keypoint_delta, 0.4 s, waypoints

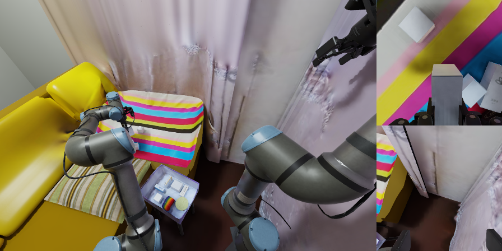R 457 247 524, -4 87 48, 100 0 8, 88. L -493 865 827, 0 100 0, 51 -1 -86, 28. Camera 977, -2 71 71, 100 3 0

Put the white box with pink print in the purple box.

R500500500495500500504500500 L589471403487500499510500499
